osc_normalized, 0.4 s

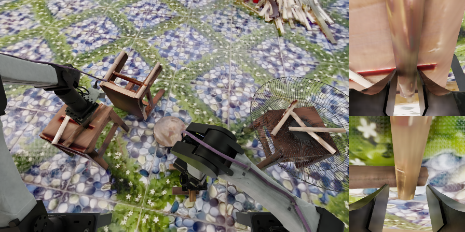R 123 -90 45, 0 1 -100, 4 -100 -1, 57. L 361 384 264, -2 0 -100, -50 -87 1, 30. Camera 67 1 875, 47 0 -88, 0 -100 0

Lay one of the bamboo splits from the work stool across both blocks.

[0.035, 0.037, 0.207, -0.003, 0.002, -0.010, -0.32, 0.066, 0.005, 0.209, -0.010, -0.021, 0.005, 0.55]
